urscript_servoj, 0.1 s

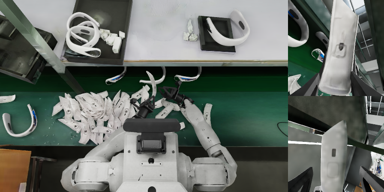R joints 1 -31 25 93 -102 -40 46, 495 -85 212, 34 82 47, 27 39 -88, 67. L joints -8 33 -42 -129 77 -14 -28, 422 -17 228, 87 -46 -16, -8 -46 88, 43. Camera 16 15 1386, 34 1 -94, 0 -100 -1
servoj([0.0111, -0.5436, 0.4283, 1.6282, -1.7772, -0.7061, 0.8094]) # right
rq_move(65) # right
servoj([-0.1440, 0.5712, -0.7388, -2.2559, 1.3511, -0.2384, -0.4933]) # left
rq_move(132) # left

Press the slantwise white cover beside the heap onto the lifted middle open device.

servoj([0.0118, -0.5482, 0.4373, 1.6328, -1.7834, -0.6940, 0.8034]) # right
rq_move(62) # right
servoj([-0.1424, 0.5695, -0.7359, -2.2579, 1.3497, -0.2418, -0.5019]) # left
rq_move(160) # left
